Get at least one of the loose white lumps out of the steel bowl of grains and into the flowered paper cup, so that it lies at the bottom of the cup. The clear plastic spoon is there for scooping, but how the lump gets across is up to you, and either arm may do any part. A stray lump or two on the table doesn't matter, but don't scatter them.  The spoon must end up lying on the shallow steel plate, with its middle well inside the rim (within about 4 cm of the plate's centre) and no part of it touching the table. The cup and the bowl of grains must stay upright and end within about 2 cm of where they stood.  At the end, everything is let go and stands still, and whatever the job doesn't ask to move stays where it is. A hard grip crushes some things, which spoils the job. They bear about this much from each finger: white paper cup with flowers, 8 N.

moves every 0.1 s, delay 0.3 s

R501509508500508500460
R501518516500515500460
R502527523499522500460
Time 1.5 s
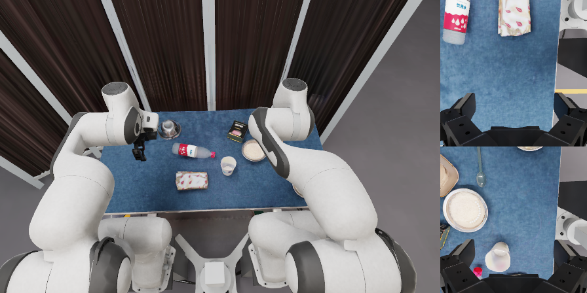C558 R546708379498600499501499400085e551623262 L421708375501600499504499400085e426623257

R501536527498525500460
R500540529497526500469
R499541530497527500480
R498539530498527500494
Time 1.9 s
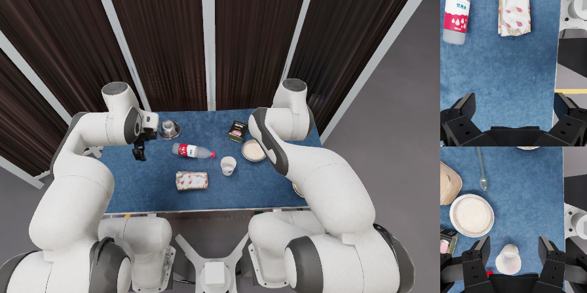C558 R547711383499600501485501401042e551621266 L421708375501600499504499400085e426623257

R498536530498528501500
R498534531498528501500
R499534530498528501500
R499535530499527501500
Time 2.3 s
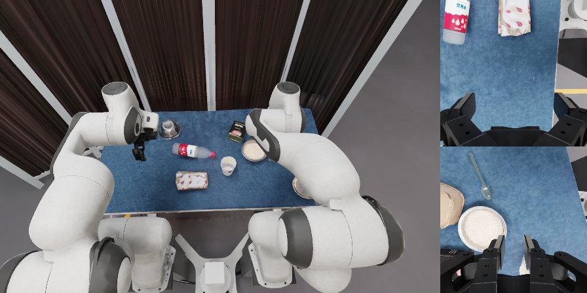C558 R548722391501600501460501408022e548617279 L421708375501600499504499400085e426623257

R498536529499527502500
R497537526499527502500
R497538525498528502500
R497538523498528502500
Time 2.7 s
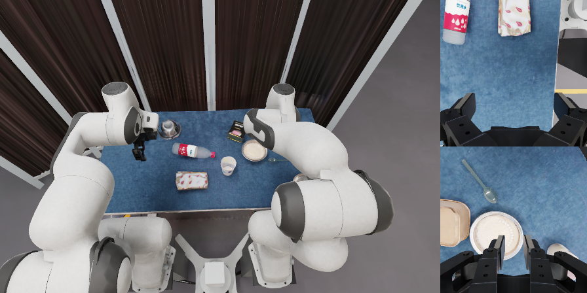C558 R548731399501600501438502422022e547615291 L421708375501600499504499400085e426623257

R498539522499528501500
R498540520499527501500
R499541518499527501500
R499542516499526500500
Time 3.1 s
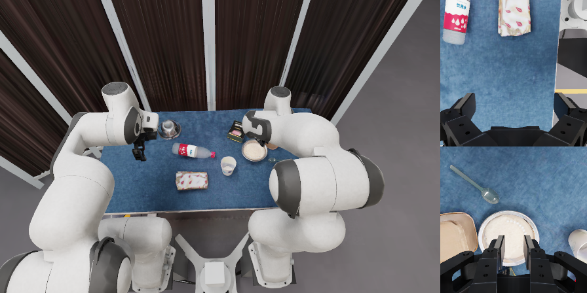C558 R548741404501600500419501441022e548616303 L421708375501600499504499400085e426623257

R500543515499526500500
R501541513499525499500
R501538511499522499500
R502533509499519499500
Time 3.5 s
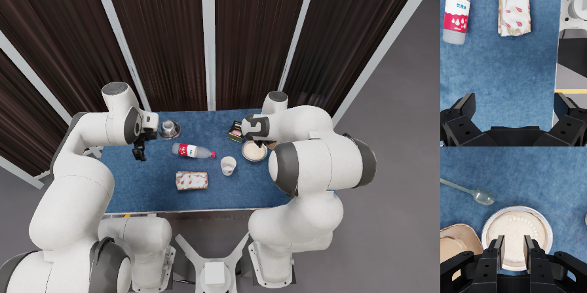C558 R547752408499600500406499465022e549617314 L421708375501600499504499400085e426623257

R502523507499512499500
R503519506500510499500
R503516505500509498500
R504516504500509498500
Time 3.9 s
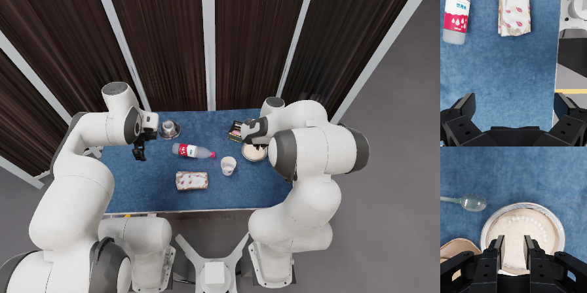C558 R547761410499600500401499484022e550620323 L421708375501600499504499400085e426623257

R504516504500508498500
R503517504500508499500
R503517504500507499500
R503517503499507499500
